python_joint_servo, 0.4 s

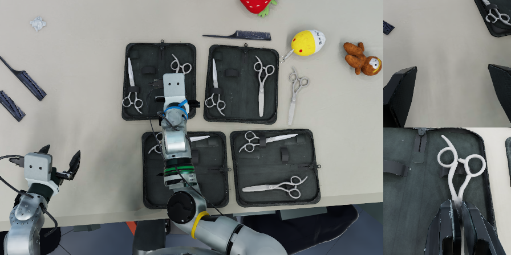R joints -78 45 -66 31 -62 35 -6, 426 -16 28, 78 -11 -62, -6 -99 10, 11. L joints 27 57 47 -32 -58 50 -13, 267 273 92, 81 -22 -54, -26 -97 0, 70. Camera 152 -9 845, 19 -4 -98, -9 -100 2
right.servo_j([-1.364, 0.780, -1.150, 0.541, -1.076, 0.607, -0.110])
right.gripper.move(0.011)
left.servo_j([0.467, 1.000, 0.816, -0.553, -1.013, 0.867, -0.234])
left.gripper.move(0.070)

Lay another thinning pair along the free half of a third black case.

right.servo_j([-1.354, 0.761, -1.148, 0.570, -1.070, 0.552, -0.125])
right.gripper.move(0.000)
